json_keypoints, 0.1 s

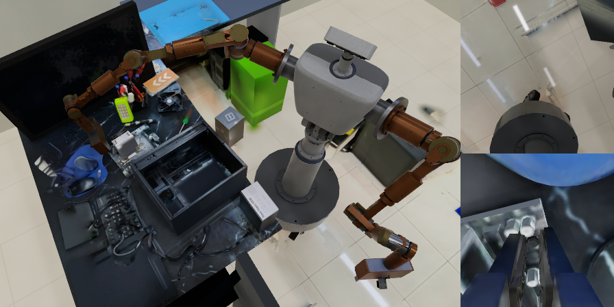R 660 -764 23, -13 8 -99, -44 -90 -1, 5. L 481 464 88, 13 1 -99, 65 -76 7, 84. Base. Camera 938 177 1285, -41 -31 -86, -60 80 0
{"right": {"points": [675.7, -773.6, 141.9, 665.9, -752.9, 23.4, 654.7, -775.6, 23.1]}, "left": {"points": [465.6, 462.1, 207.3, 514.6, 424.4, 92.0, 447.2, 503.2, 84.5]}, "base": [0.0, 0.0, 0.000]}

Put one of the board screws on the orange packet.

{"right": {"points": [677.9, -769.5, 142.5, 665.1, -753.0, 23.9, 658.1, -773.4, 23.7]}, "left": {"points": [465.4, 462.1, 207.2, 514.4, 424.5, 92.0, 447.2, 503.2, 84.4]}, "base": [0.0, 0.0, -0.001]}
